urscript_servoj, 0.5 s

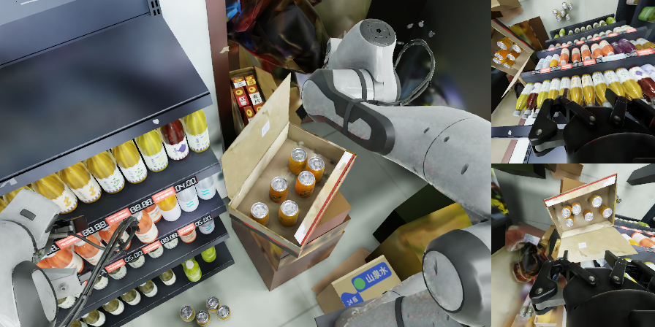R joints 13 -13 -17 -133 5 136 -33, 539 -306 -165, 27 11 -96, -40 92 -1, 88. L joints 3 -63 8 -161 3 127 7, 349 333 -76, 49 -1 -87, 1 100 0, 89. Camera -12 47 660, 47 -14 -87, -29 -96 0
servoj([0.2189, -0.2291, -0.3054, -2.3275, 0.0868, 2.3735, -0.5783]) # right
rq_move(1) # right
servoj([0.0575, -1.1060, 0.1482, -2.8060, 0.0573, 2.2084, 0.1226]) # left
rq_move(0) # left

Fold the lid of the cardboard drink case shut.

servoj([0.2365, 0.0797, -0.3278, -2.0194, 0.2212, 2.2674, -0.7983]) # right
